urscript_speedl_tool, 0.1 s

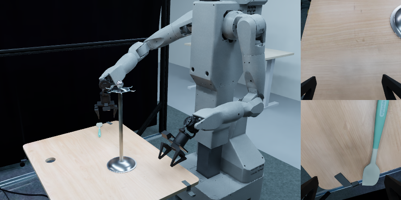R -270 695 1608, 0 100 0, -98 0 -19, 89. L 73 710 1132, -60 65 -46, -53 11 84, 90. Base. Camera 775, 0 34 94, 100 0 0

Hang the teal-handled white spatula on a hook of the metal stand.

speedl(in_tool([0.000, 0.000, 0.000, 0.00, 0.00, 0.00]), a=5) # right
rq_move(3) # right
speedl(in_tool([0.000, 0.000, 0.000, 0.00, 0.00, 0.00]), a=5) # left
rq_move(2) # left
set_base([0.042, 0.027, 0.00])
